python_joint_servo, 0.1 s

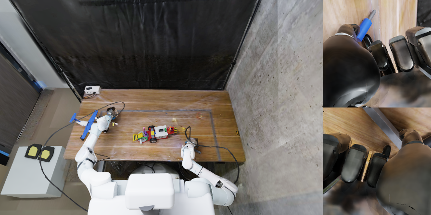R joints -60 -54 -37 -130 -85 -58 64, 396 -299 19, -12 -22 -97, -88 47 1, 27, tips -27 -143 238, -26 -179 240, -7 -144 142, 13 -146 138, 32 -150 128. L joints 15 44 51 -60 97 -19 -3, 712 410 11, 36 61 -71, 87 -50 0, 12, tips -28 158 228, -32 181 230, -12 152 144, 5 158 133, 24 162 123. Camera -106 -29 1373, 55 -2 -83, -2 -100 2
right.servo_j([-1.056, -0.945, -0.638, -2.268, -1.487, -1.011, 1.111])
right.gripper.move(0.027)
right.move_thumb(-0.027, -0.143, 0.238)
right.move_index(-0.026, -0.179, 0.240)
right.move_middle(-0.007, -0.144, 0.142)
right.move_ring(0.013, -0.146, 0.138)
right.move_little(0.032, -0.150, 0.128)
left.servo_j([0.260, 0.769, 0.893, -1.039, 1.685, -0.327, -0.056])
left.gripper.move(0.012)
left.move_thumb(-0.028, 0.158, 0.228)
left.move_index(-0.032, 0.181, 0.230)
left.move_middle(-0.012, 0.152, 0.144)
left.move_ring(0.005, 0.158, 0.133)
left.move_little(0.024, 0.162, 0.123)

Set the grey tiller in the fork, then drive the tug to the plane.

right.servo_j([-1.067, -0.941, -0.639, -2.254, -1.470, -1.013, 1.080])
right.gripper.move(0.028)
left.gripper.move(0.000)
left.move_thumb(-0.029, 0.158, 0.228)
